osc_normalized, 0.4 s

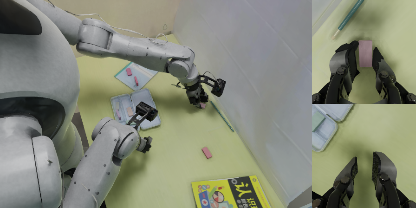R 257 -62 85, 38 27 -88, 57 -82 -1, 23. L 555 41 18, 32 -26 -91, -70 -71 -4, 20. Camera 149 -425 859, 23 53 -82, 92 -39 0

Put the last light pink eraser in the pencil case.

[0.000, 0.000, 0.000, 0.000, 0.000, 0.000, 0.64, 0.007, -0.007, 0.217, -0.005, -0.003, 0.000, 0.91]
